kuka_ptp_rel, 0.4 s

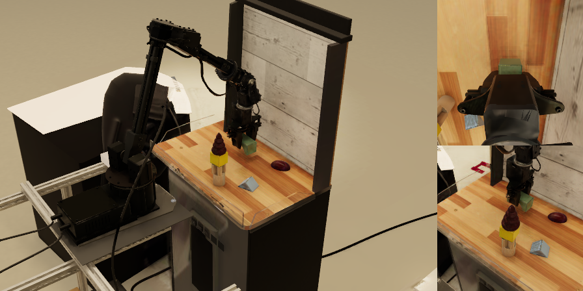R joints 8 22 16 3 52 -83, 336 49 41, 0 0 -100, 100 -1 0, 30. Camera -432 -883 775, 51 68 -53, 80 -60 0

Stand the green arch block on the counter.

PTP_REL {A1 3.02, A2 -0.67, A3 2.68, A4 0.19, A5 -2.91, A6 2.00}
GRIP(0.0)
